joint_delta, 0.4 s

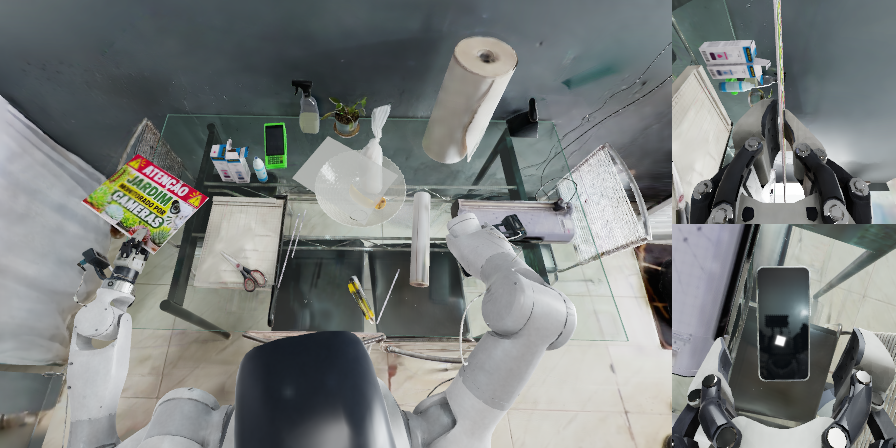R joints -135 71 86 -89 135 43 -20, 475 -502 97, 16 -60 -79, -95 -30 3, 97. L joints 126 -44 -128 -112 -56 9 -14, 449 496 249, 100 -9 -2, 2 -1 100, 2. Camera 77 -32 1069, 45 1 -90, 3 -100 0

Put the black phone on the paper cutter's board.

R426516486521527443493500 L500500500500500500500498
